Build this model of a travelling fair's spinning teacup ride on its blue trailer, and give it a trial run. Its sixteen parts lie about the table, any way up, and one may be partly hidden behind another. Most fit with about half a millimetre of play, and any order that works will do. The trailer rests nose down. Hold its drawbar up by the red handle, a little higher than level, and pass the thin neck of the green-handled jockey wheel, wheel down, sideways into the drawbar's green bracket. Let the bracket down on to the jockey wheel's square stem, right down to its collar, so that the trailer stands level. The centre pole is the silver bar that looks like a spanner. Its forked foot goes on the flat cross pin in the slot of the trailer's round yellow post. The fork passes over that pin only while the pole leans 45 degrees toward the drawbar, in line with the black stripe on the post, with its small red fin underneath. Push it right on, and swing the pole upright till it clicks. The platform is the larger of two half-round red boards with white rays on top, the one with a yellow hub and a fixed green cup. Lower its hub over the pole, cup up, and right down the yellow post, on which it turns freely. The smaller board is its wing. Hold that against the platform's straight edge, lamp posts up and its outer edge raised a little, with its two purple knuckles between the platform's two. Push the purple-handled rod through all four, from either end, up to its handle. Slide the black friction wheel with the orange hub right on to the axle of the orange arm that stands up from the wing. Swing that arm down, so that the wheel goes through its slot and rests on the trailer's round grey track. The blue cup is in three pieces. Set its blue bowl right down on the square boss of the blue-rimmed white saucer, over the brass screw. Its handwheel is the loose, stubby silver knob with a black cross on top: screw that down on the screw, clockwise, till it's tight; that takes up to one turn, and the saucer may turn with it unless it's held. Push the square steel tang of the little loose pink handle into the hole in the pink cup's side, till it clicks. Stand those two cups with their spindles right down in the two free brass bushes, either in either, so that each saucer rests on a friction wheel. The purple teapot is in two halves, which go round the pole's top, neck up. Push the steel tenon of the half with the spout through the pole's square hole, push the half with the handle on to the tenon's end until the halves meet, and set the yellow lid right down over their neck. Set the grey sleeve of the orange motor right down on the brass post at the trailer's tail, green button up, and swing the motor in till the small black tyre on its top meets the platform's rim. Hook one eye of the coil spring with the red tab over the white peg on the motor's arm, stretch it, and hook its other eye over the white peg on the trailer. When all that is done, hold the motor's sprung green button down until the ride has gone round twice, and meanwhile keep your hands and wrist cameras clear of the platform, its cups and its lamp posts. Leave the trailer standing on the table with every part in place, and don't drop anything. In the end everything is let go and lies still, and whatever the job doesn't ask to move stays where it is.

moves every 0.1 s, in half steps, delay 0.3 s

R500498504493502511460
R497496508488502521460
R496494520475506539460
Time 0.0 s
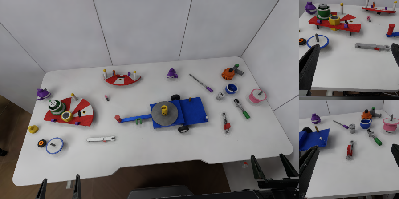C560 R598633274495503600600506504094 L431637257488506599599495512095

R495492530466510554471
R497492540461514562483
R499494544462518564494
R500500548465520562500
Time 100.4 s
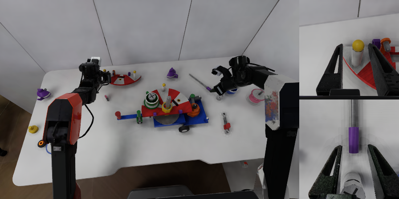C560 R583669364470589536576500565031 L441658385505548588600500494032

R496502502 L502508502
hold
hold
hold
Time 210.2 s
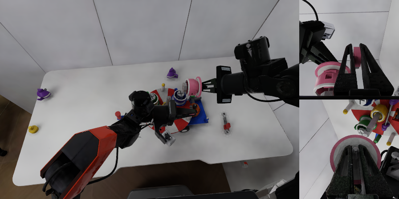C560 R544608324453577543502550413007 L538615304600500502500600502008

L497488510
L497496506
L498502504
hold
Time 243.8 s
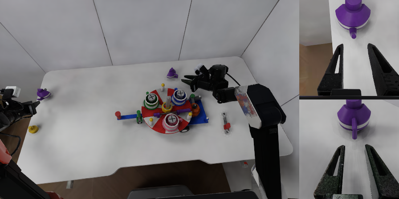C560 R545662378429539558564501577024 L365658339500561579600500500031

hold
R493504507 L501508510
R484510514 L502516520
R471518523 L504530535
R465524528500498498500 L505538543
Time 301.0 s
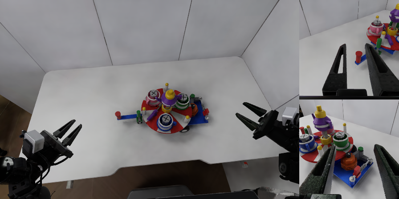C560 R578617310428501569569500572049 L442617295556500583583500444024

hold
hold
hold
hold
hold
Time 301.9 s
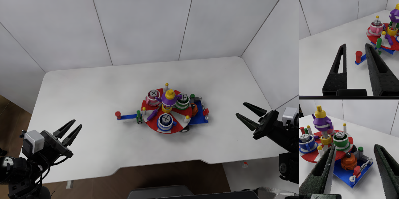C560 R578617310428501569569500572049 L442617295556500583583500444024

hold
hold
hold
hold
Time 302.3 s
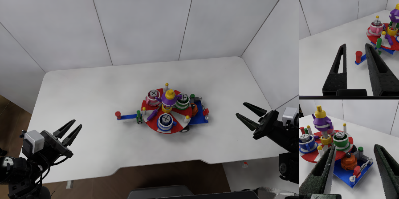C560 R578617310428501569569500572049 L442617295556500583583500444024

done
